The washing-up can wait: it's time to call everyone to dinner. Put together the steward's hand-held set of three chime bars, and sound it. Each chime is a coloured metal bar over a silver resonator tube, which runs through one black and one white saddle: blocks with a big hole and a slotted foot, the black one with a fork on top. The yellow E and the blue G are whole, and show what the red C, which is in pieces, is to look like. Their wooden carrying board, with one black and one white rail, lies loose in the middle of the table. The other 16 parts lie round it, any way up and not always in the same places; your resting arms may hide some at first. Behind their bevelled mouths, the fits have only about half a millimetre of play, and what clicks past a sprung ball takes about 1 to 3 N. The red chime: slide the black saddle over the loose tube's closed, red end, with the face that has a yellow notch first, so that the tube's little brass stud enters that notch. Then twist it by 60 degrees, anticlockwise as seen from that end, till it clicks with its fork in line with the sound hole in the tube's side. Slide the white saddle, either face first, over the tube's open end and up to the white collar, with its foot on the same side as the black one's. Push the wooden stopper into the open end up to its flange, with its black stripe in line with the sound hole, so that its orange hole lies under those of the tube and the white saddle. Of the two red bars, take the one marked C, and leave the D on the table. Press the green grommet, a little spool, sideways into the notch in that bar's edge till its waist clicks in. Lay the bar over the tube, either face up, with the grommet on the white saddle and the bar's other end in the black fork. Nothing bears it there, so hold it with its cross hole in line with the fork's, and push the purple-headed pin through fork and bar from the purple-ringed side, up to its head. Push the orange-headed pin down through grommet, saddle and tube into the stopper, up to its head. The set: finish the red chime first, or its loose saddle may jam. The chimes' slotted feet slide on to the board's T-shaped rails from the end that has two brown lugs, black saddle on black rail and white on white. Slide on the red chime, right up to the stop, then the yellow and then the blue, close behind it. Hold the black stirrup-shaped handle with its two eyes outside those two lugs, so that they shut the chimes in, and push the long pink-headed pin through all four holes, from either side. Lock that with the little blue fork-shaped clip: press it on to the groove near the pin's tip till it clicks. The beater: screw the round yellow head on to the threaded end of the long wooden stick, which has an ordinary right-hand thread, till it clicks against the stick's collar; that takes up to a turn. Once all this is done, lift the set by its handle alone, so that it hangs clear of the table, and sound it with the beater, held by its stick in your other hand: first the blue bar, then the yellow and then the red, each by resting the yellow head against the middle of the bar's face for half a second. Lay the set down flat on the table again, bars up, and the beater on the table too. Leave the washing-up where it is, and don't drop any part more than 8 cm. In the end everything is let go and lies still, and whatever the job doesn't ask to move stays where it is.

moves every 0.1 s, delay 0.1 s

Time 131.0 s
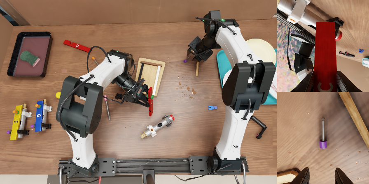C571 R559682358474596510570526433030 L509670296568553449539533586026

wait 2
R500501500500497500500
R501500500500493500500
R502500500500486500500
R503500503500480500500
R503503506501475500500
R503509506500473500500
R503512504499476501500
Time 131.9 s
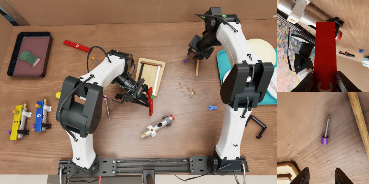C571 R559680358475597505581524447030 L509670296568553449539533586026

R502510505500481502500
R502508504501487502500
R502507503500493502500
R502507502499496502500
R502507502499498502500
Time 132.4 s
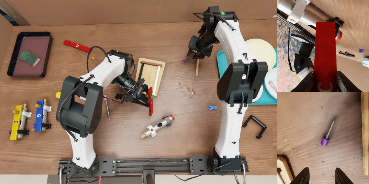C571 R559681359475597501590524463030 L509670296568553449539533586026

R502508501499499502500
R502508500
R502505500
R502503500
R502501501
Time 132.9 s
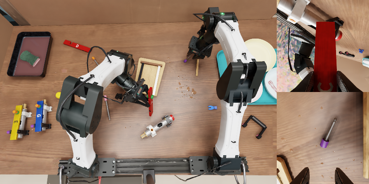C571 R559683359474596500590525464030 L509670296568553449539533586026

hold
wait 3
R497504501
R494510501
R491518500500501500500
R490525496498502500500
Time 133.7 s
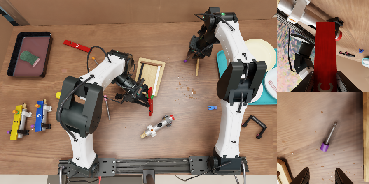C571 R559683361473596502590526465030 L509670296568553449539533586026

R490527492495503500500
R490518491496502500500
R489517492496501500500
R489517491496501500500
R488517493497501500500
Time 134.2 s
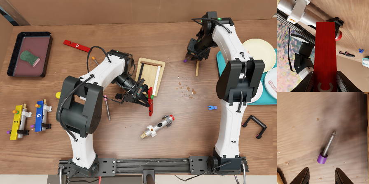C571 R559689361473596503589526463030 L509670296568553449539533586026

R488518491496501500500
R489517490496500499500
R489517491496500499500
R490518491496500499500
R491516491496500499500
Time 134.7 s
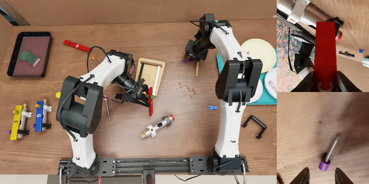C571 R558692362473596504589527463030 L509670296568553449539533586026

R492514490496500499500
R492512491496500499500
R492510491496500499500
R492510491496500499500
R492509491496500499500
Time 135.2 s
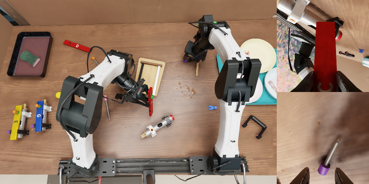C571 R557694361473596503589526463030 L509670296568553449539533586026

R494508492497500499500
R498506495
R501502498
R502500500
R502500500
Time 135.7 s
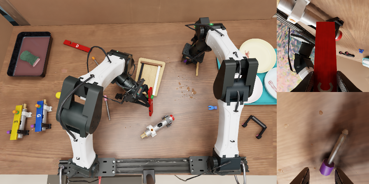C571 R555696359473596500589525462030 L509670296568553449539533586026

R502498500501504500510
R502495500501507499510
R505491498502514498505
R509488497503520497500
R510484497503523496500
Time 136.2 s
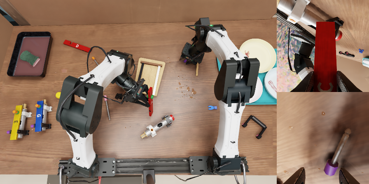C571 R554696360471596505585528456040 L509670296568553449539533586026

R511481497503524496500
R508485500503519496500
R505489502503513497500
R503491504503508497500
R502493504503505497500
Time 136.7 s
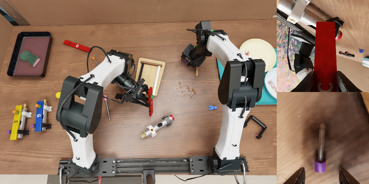C571 R556696359476596512574526438040 L509670296568553449539533586026

R502495504503503498500
R501498503503501498500
R501501502502501498500
hold
hold
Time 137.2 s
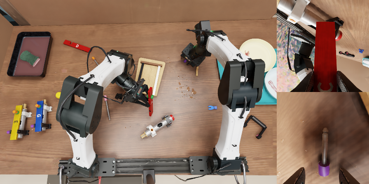C571 R556696360477596515571527435040 L509670296568553449539533586026

hold
hold
hold
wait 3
R501501499501499498461
R501501499501499498461
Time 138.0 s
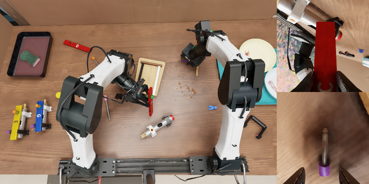C571 R556696360477596515571527435027 L509670296568553449539533586026

R501498500501499498486
R501498499500499498490
R501498500500500498490
R501498500501500499490
R501498500
R501498499
R501498499 L500499499503502500490
R501498499 L501498499506504499490
R501498500 L501497498511508499490
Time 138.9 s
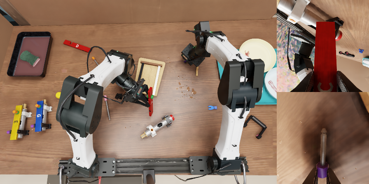C571 R556696360478596515571527435012 L509670296568553449539533586026

R501498499 L502496497517512499490
R501498500 L504494495522516498490
R501498499 L504490494525518498490
R501498499 L503488495526518498490
R501498499 L502490495526518498490
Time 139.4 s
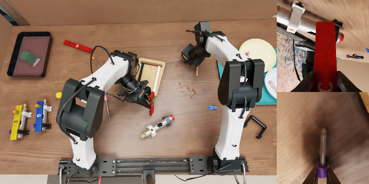C571 R556696360478596515571527435012 L510670294561561449552517584026

R501498499 L502492495526518498490
R501498499 L501494493526519499490
R501498500 L500495491525519500490
R501498500 L499498489524519500490
R501498500 L498500489523518501490
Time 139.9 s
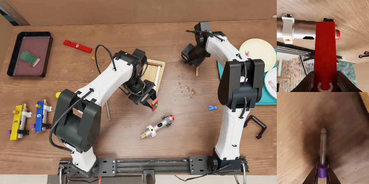C571 R556696360478596515571527435012 L513667293554573458570489571026

R501498500 L497500489523518501490
R501498500 L497500489523518501490
R501498500 L498500490524518501490
R501498500 L498501490524518501490
R501498500 L497501491524518501490
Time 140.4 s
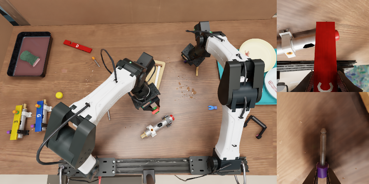C571 R556696360478596515571527435012 L515667291548582469583470547026

R501498500 L496502491524518501490
R501498500 L496502492524518501490
R501498500 L496503492524518502490
R501498500 L497503492524518502490
R501492500 L497503493524518502490
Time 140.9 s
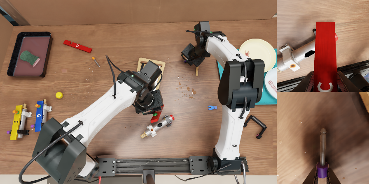C571 R556696360478596515571527435012 L517667288545588484589458517026

R501486500499500501490 L496503493524517502490
R500478495 L496503494525517502490
R499470493501498502490 L495504494525517502490
R499469487503495503490 L496504495525517502490
R498469481505493505490 L495505495525517502490
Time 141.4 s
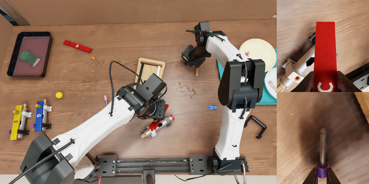C571 R556695357478597511572524434012 L519667285546589499588455484026

R497473472506490506490 L496505496524516503490
R496477468506488508490 L495505496524515503490
R495480476505489507490 L495504498519511503490
R494480476506488508490 L494504498517510503490
R494481474507487509490 L495504499517510502490
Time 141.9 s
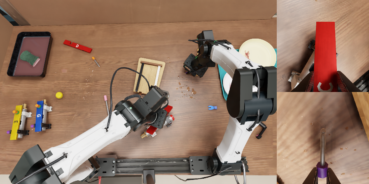C571 R555692342474596507578525442012 L520668283548587512581461457026

R494481466506486510490 L495504498518510502490
R495480480506489509490 L494503499514507502490
R496481480506489509490 L495503499514507502490
R495483476507488509490 L496503499515508502490
R495483467506486510490 L496503498517509502490
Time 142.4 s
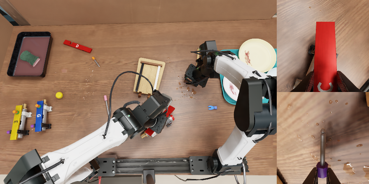C571 R553691327467594503583531454012 L521669282551584519575467442026

R495482479507489509490 L495503499514507502490
R495483479507488510490 L495503499514507502490
R494484474506487510490 L496503499515508501490
R493485467505485511490 L496504498517509501490
R494485477506488510490 L495503499514507502490
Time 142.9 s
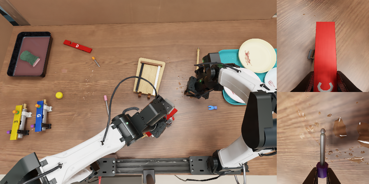C571 R551690312460592498587537467012 L522670281556579525566476429026

R493485475506487511490 L495504499515507502490
R493485470505486511490 L496504499516508501490
R492485465505484512490 L496505497517509501490
R490485465506482513490 L495509498516508502490
R490485464506481514490 L495512498515507502490
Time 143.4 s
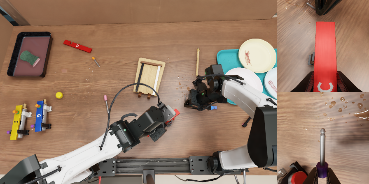C571 R549689297454588491588544483012 L523672279561574530557486419026

R490486468506483513490 L494513499513506503490
R489486469507482514490 L493514499510504504490
R488486468507481515490 L494514501507502503490
R488487474506483514490 L494514501505500503490
R487487473506481514490 L493513500503499504490
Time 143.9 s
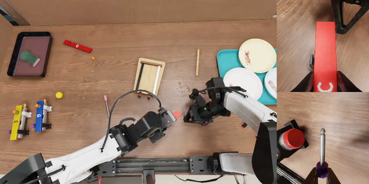C571 R547687280448583479584554502011 L524674279564569533550495414026

R487487473506481515490 L493510500503499504490
R488487477506484514490 L494507501503499503490
R487488482507484514490 L494507501503499503490
R487488485506485513490 L494507501503498503490
R487488485505486512490 L495506501502498502490
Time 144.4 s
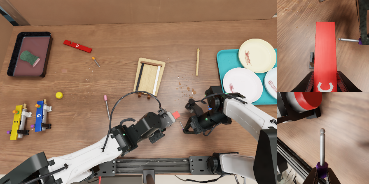C571 R545686268445578469576562520011 L523676279563570534550497413026

R488489488505489512490 L496504501
R490489494505493510490 L498502501
R489489498504493510490
R487489500503493510490
R485489500503492510490
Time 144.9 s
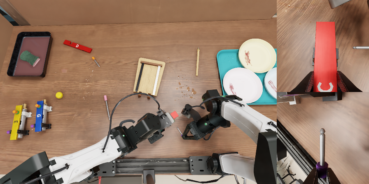C571 R543685263445575463568566531011 L522677279561570536551499414026

R485490505502495509490
R486491509502497508490
R487490513502499507490
R489490515503500507490
R490490515503501507490
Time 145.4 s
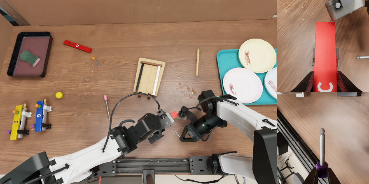C571 R541685261446573458564568536011 L522677279561570536551499414026

R491490514503501507490
R491490514504501506490
R491490514504501506490
R491490514504501506490
R493491510503501506490
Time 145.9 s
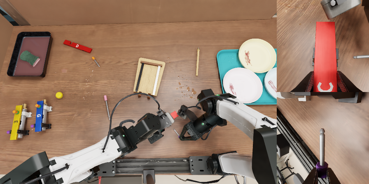C571 R540685263445572459563569536011 L522677279561570536551499414026

R495494505501501504490
R498497502
R499498501
hold
hold
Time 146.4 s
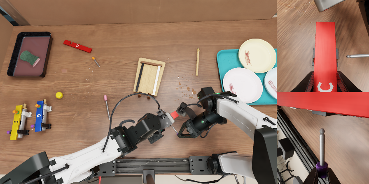C571 R538683265441570461560571537011 L522677279561570536551499414026

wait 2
R500501502502502500490 L499503501500501500490
R499502503503504501490 L499506501500502500490
R499502503504506502490 L499506501
R498502501504507503490 L499503500
R500502497501506502490
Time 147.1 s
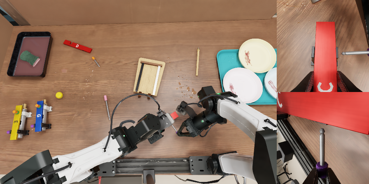C571 R537683266439571465559570539012 L522679279562570535551499414026

R501503495498505501490
R501503496498504500490
R501503495498503499490 L500499502
R501504495499503499490 L499499502
R502503496 L499499502
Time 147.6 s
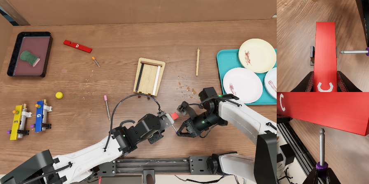C571 R537683266437570467560571537012 L522679278562570535550499413026

R501501498 L500501501
L500503501
L500506501
L498510500
L498511499
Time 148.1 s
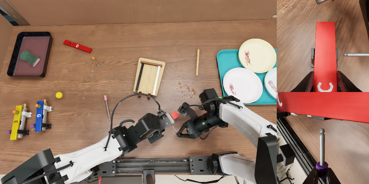C571 R537683265437570468561571536012 L523679279563569535549499413026

L498510500
L498507500
L498505500
L499503500
L499502500
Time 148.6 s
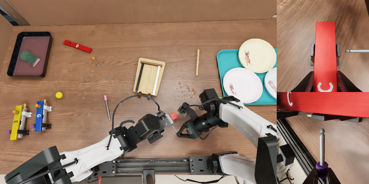C571 R537683265437571468561571536012 L522682279562570535549499413026

L499502500
L499502500
L499502500
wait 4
R498501502
R496502504502500501490
R495502504502501501490
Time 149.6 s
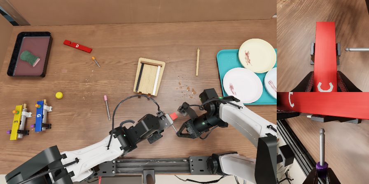C571 R537683266437571469561570537012 L522682279562570535549499413026

R496501501
R497500498
R497499498
R497499498
R497499498
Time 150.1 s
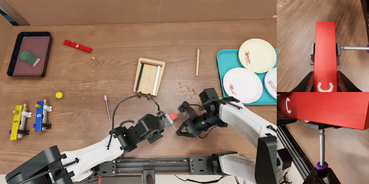C571 R537684267436571471561570537012 L522682279562570535549499413026

R497499498
R497499498
R498499499
R498499500
R498500502
R498500503
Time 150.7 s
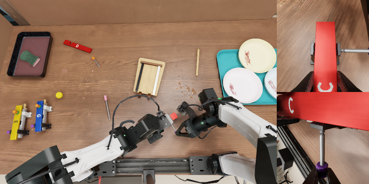C571 R536684267436571470561571537012 L522682279562570535549499413026

R499500504
R499500503
R499500503
R499500503
R500500503
R500499503
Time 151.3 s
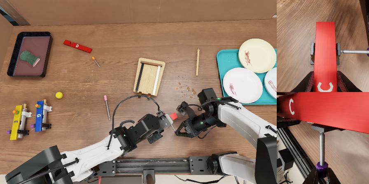C571 R536684267436571470561571537012 L522682279562570535549499413026

R500499503
R500499504
R500499504
R500499504
R500499503
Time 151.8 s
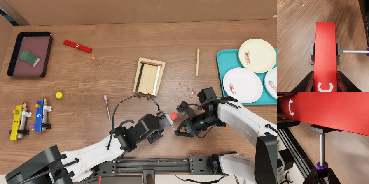C571 R536684267436571470561571536012 L522682279562570535549499413026

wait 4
R500500501
R499500502
R498500504499500499490
R497500505
R496500506
